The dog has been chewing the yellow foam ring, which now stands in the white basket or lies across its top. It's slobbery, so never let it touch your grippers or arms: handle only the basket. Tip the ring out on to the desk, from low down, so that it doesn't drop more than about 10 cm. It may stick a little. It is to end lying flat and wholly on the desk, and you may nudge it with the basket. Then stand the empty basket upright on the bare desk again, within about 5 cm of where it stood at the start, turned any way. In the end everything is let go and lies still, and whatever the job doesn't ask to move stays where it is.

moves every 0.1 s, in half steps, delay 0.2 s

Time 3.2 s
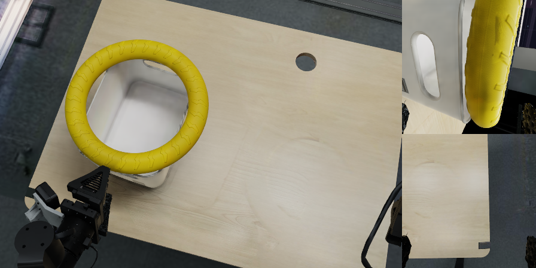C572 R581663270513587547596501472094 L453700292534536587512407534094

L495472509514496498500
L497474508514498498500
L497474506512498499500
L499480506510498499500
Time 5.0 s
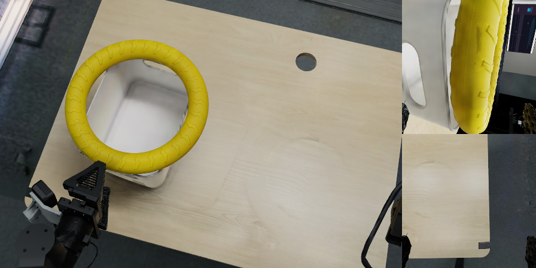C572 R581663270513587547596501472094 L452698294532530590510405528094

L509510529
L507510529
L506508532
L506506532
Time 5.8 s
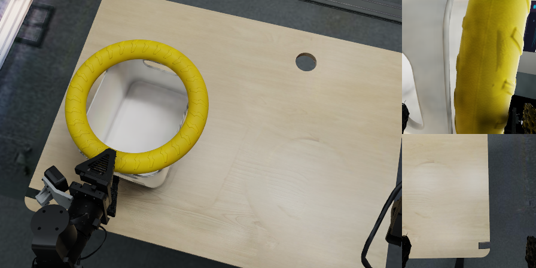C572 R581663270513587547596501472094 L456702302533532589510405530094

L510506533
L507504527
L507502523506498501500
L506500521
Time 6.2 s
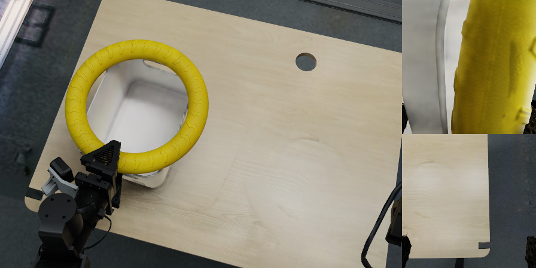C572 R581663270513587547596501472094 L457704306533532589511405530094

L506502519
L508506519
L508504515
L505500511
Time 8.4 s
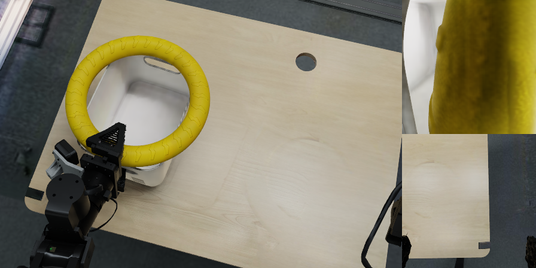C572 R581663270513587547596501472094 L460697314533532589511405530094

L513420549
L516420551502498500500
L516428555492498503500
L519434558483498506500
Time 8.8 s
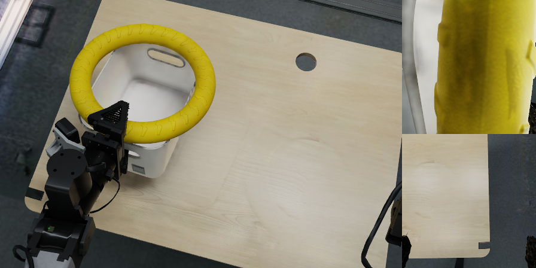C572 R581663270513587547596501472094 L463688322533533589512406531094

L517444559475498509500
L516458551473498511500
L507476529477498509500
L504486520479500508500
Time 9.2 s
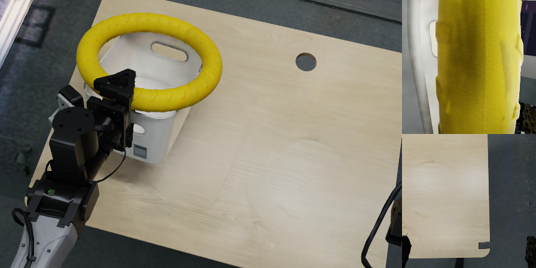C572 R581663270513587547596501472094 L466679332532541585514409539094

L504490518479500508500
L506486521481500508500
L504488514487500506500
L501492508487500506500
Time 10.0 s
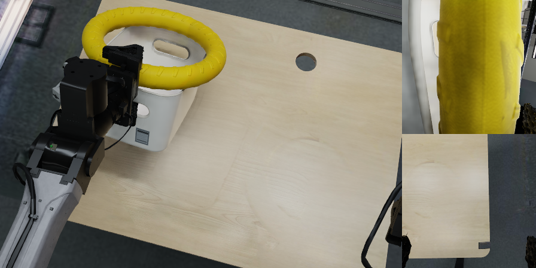C572 R581663270513587547596501472094 L469676339529555579519416551094

L503490512489500505500
L500492504492500503500
L498494500494500503500
L498496496494500503500
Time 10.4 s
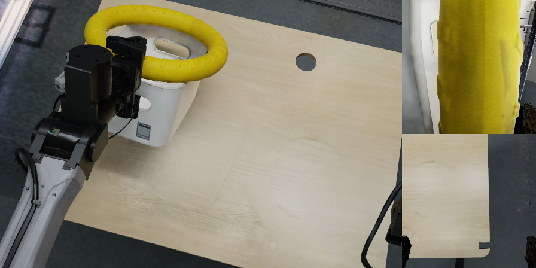C572 R581663270513587547596501472094 L470675341528557577520418554094

L498494496
L498494496
L498492498
L498492500
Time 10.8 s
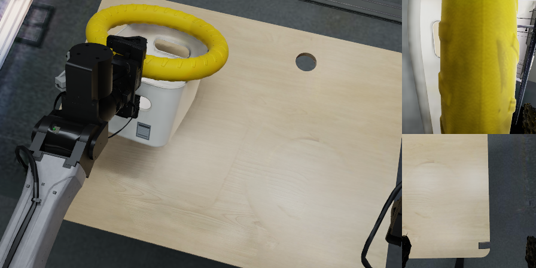C572 R581663270513587547596501472094 L469676341528558576520419555094

L498494500
L500500498
hold
hold
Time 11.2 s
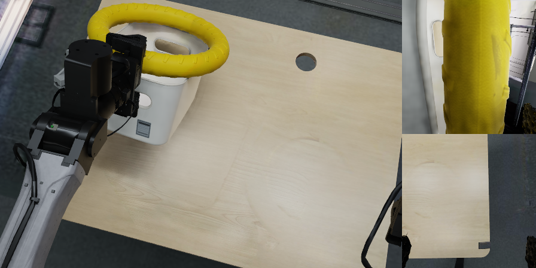C572 R581663270513587547596501472094 L469674341528559576520419555094

hold
hold
hold
hold
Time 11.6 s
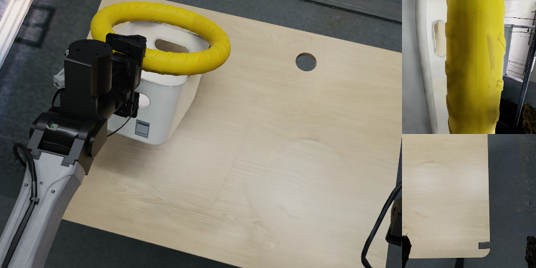C572 R581663270513587547596501472094 L469674341528559576520419556094

L506498513494500503500
L509496523491500505500
L511494531489500505500
L509500523487500506500
L504506514487500506500
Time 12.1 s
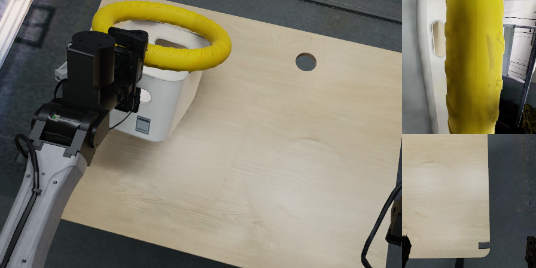C572 R581663270513587547596501472094 L471673345527561574521421557094

L503510510487500506500
L503512508487500506500
L505512508487500506500
L505512508487500506500
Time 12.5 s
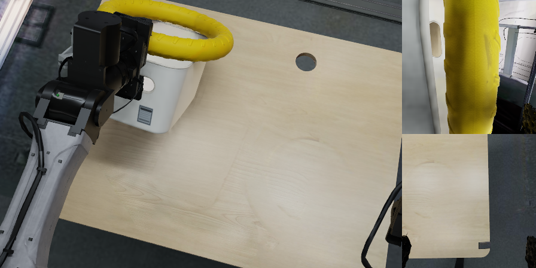C572 R581663270513587547596501472094 L472672348526565572522424561094

L502512504488500503500
L498514498490500503500
L497516494492500503500
L497514494494500503500
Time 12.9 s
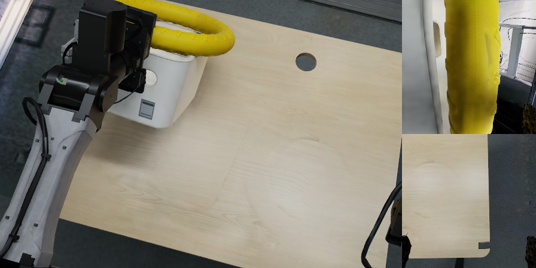C572 R581663270513587547596501472094 L473671350525567570523426563094

L498512496
L498512496
L498510498
L500508500
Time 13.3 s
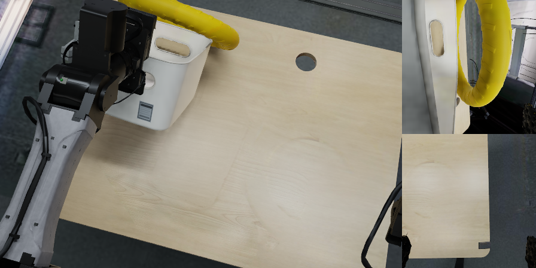C572 R581663270513587547596501472094 L472672349525568569524427564094

L500506500
L500504502
hold
hold
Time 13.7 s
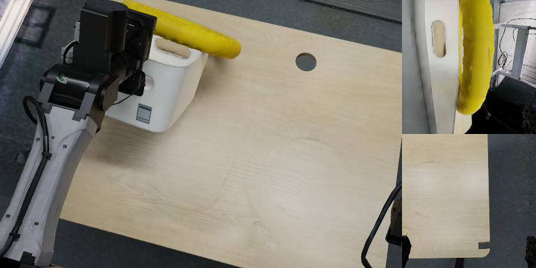C572 R581663270513587547596501472094 L472673349525569568524428565094

hold
hold
hold
L497506492496500500487
L494512485492500503487
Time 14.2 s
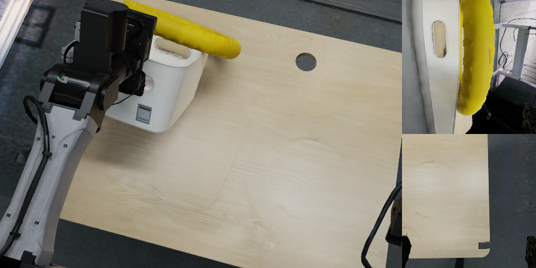C572 R581663270513587547596501472094 L472673349524569568524428565094

L492518479488500503476
L491520473487500506483
L489520471485500506476
L489520471485500506485
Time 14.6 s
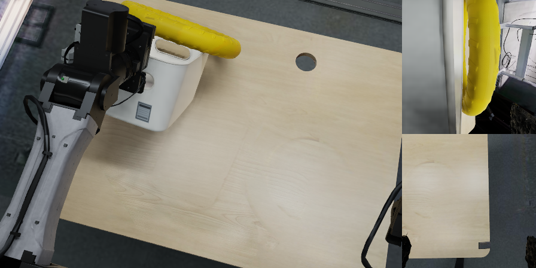C572 R581663270513587547596501472094 L472675347523572565525431568066

L491516473486500504479
L491512477490500503486
L494508483492500503460
L495504489496498500462
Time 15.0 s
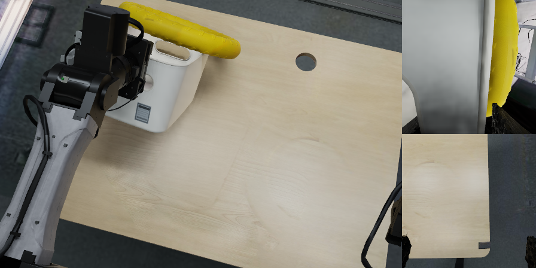C572 R581663270513587547596501472094 L471678344522577560527436572035

L495502489496498500469
L495502489496498500469
L495502489496498500469
L493498473494502501490
L491494455492504501490
L488488427488508503490
L487480399484510504490
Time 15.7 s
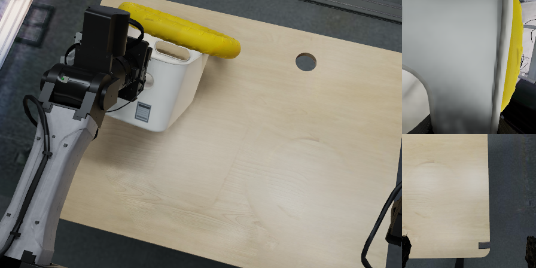C572 R581663270513587547596501472094 L471678344522577560527436572033

L487480405486510504490
L493482398486512502490
L497480398490514501490
L501480415492514499490
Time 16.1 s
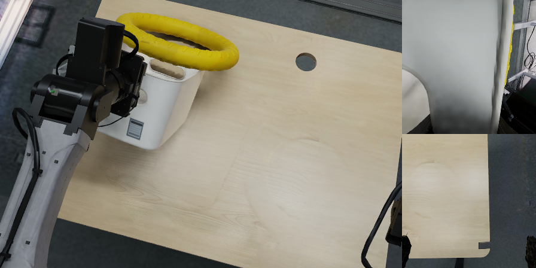C572 R581663270513587547596501472094 L468677332520582553532443576033

L500480407492514499490
L502478405492516499490
L505478419496514498490
L506478411494514499490
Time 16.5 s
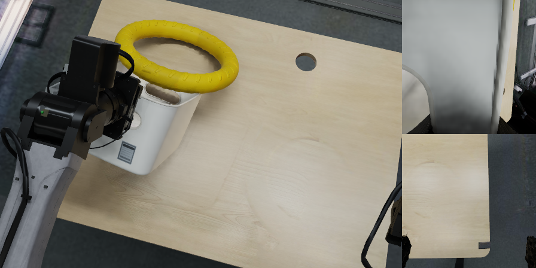C572 R581663270513587547596501472094 L466677322520585548537448577033

L508476409496514496490
L506476425498512496490
L505476417498514496490
L504476411498514496490
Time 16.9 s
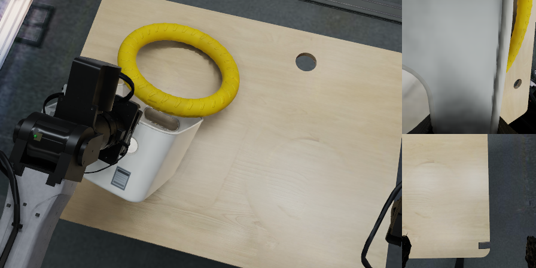C572 R581663270513587547596501472094 L466676309520589541543454578033

L508476427500512496490
L508474423500512496490
L506476431502512496490
L506478431500510496490
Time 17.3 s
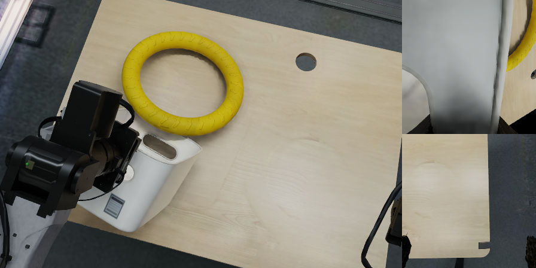C572 R581663270513587547596501472094 L466675298520591536548459578033

L502480445502506496490
L501482454502504496490
L502484462504502496490
L502488462502502496490
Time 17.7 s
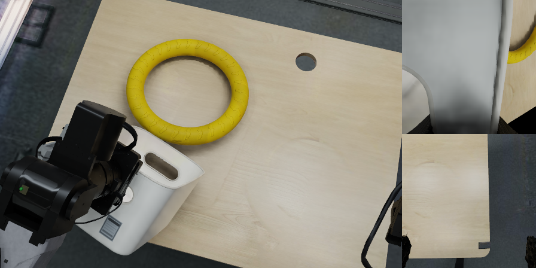C572 R581663270513587547596501472094 L467674290521592533553461576033

L498492460
L494494462498498498490
L492496465
L492494467498498498490
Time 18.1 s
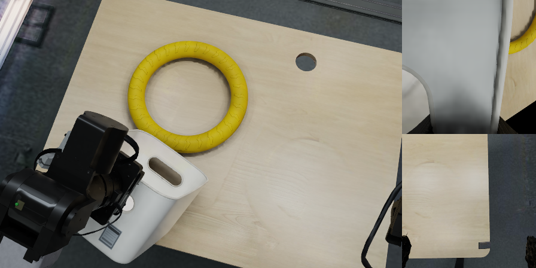C572 R581663270513587547596501472094 L468673286523592532555461573033

L492494467
L492494469498496498490
L493494475
L492496481
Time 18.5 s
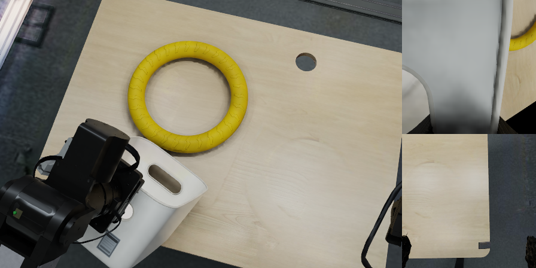C572 R581663270513587547596501472094 L468673284523592531557462573033

L492496485500494498490
L492494487
L494494487
L494494487
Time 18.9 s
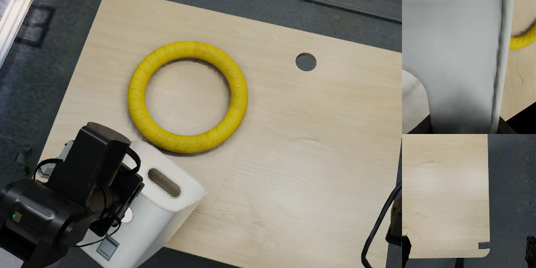C572 R581663270513587547596501472094 L468673283522593530557462573033

L497498490
L498500496
hold
hold
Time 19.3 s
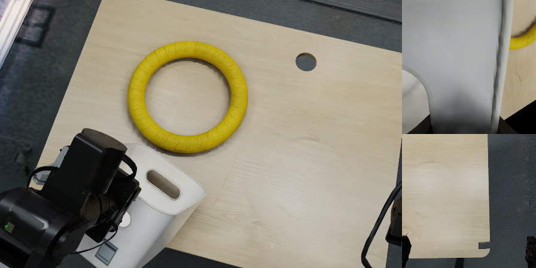C572 R581663270513587547596501472094 L467672281522592531555461574033

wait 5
L483496508508500497490
L463492514515500492490
L444478522525502485490
L439458533534508480490
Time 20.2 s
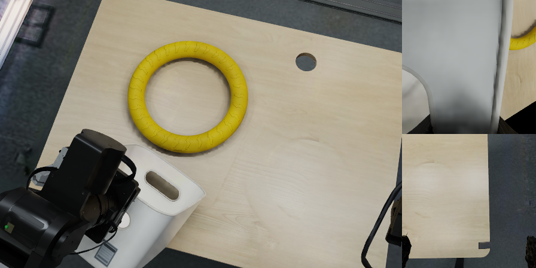C572 R581663270513587547596501472094 L464673281521593531553462576032

L456450535536514478490
L463450544538522478490
L466450552540526477490
L468446554542526477490
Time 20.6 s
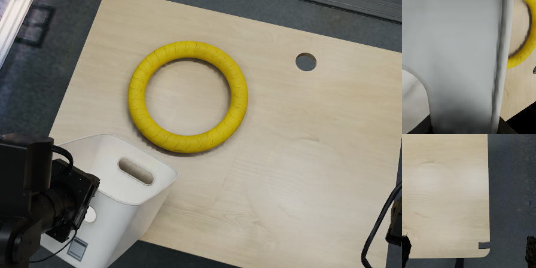C572 R581663270513587547596501472094 L451670284524588541544452576032

L469456562546528479490
L466464570548528479490
L458470577552526478490
L457484581552524478490
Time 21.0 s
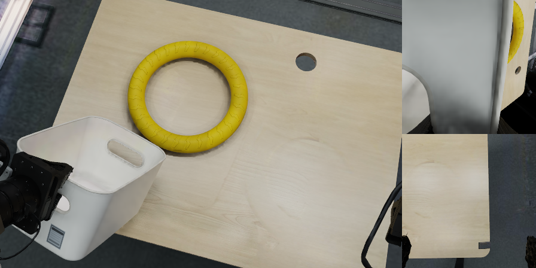C572 R581663270513587547596501472094 L441668289532580550538440571032

L457492585552522478490
L457492585554520480490
L473480569549518487490
L472478572551516486490
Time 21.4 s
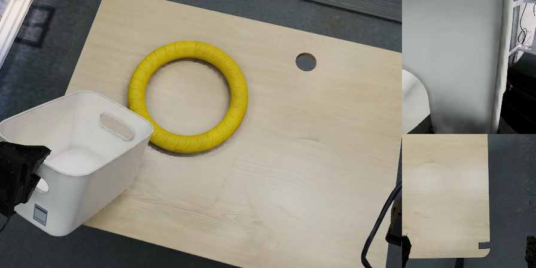C572 R581663270513587547596501472094 L431673298541570559532429563032

L468480576551512486490
L455490583552510482490
L467486568545510487490
L468482570547508487490
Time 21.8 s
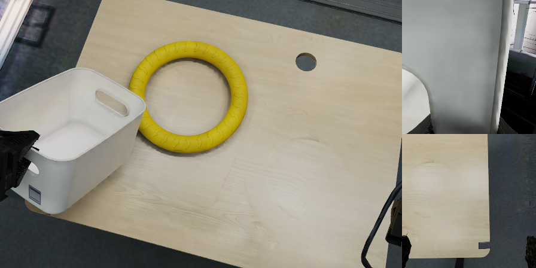C572 R581663270513587547596501472094 L425676306545560566527420554032

L468480574551506486490
L462484579550504482490
L459492585548502481490
L458490589550502480490
